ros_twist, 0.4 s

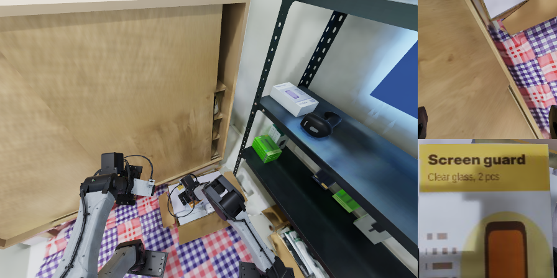R 362 122 248, 34 29 -89, 69 -72 3, 97. L 238 305 574, 46 3 -89, -89 1 -46, 97. Camera -45 -4 1214, 67 4 -74, 10 -99 3

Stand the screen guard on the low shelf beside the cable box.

right_twist: {linear: {x: -0.003, y: 0.002, z: 0.009}, angular: {x: 0.02, y: 0.01, z: -0.01}}
right_gripper: {position: 0.098}
left_twist: {linear: {x: 0.000, y: 0.000, z: 0.000}, angular: {x: 0.00, y: 0.00, z: 0.00}}
left_gripper: {position: 0.098}
